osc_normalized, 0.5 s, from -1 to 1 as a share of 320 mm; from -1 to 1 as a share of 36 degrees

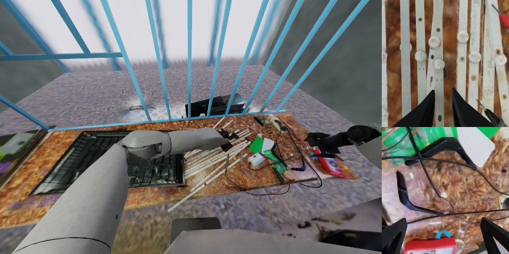R 458 -644 165, 25 6 -97, 97 -8 25, 89. L 562 -212 18, 19 -38 -91, -89 -45 0, 21. Base. Head 0 49. Camera 160 61 706, 66 -2 -75, -3 -100 1

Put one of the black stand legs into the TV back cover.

[0.000, 0.000, 0.000, 0.000, 0.000, 0.000, -0.98, -0.025, 0.057, 0.295, -0.036, -0.018, 0.043, 0.36, 0.000, 0.000, 0.000, 0.000, 0.000]
